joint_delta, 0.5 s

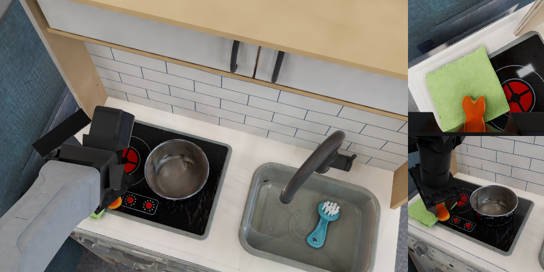R joints 7 100 59 -34 -22 -52, 322 69 89, 20 40 -90, 88 -48 -2, 30. Camera 159 -163 823, 40 12 -91, 29 -96 0

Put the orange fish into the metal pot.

R500500500500500500483
